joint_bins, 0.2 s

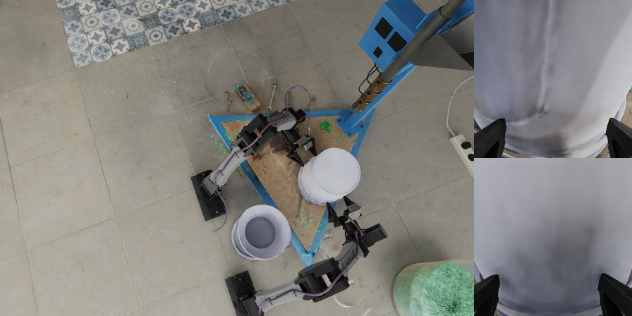R joints 8 141 99 -15 -77 -54, 480 2 88, -1 98 -19, 100 0 -4, 73. L joints 19 138 97 -64 77 100, 445 212 89, 27 -94 -21, -95 -29 8, 72. Camera 42 10 1262, 10 26 -96, 94 -35 0

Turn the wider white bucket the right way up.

121 115 121 94 124 98 203 121 116 116 130 132 128 204
